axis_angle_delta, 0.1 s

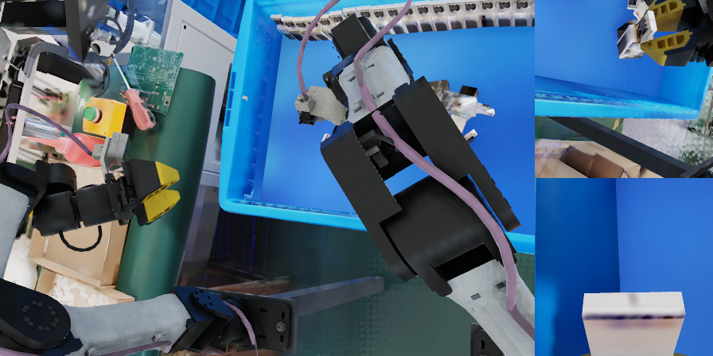R 279 67 155, -35 59 -73, 86 -11 -50, 23. L 203 286 308, 31 -71 -63, 24 -59 77, 94. Camera 147 -192 882, 11 48 -87, 6 -88 -47

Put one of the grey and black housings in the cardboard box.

right position: -2.1 4.5 3.9; rotation: 1.00 0.02 0.08 17.8; gripper: 1.0
left position: -1.4 -0.7 -1.9; rotation: -0.98 0.15 0.11 11.6
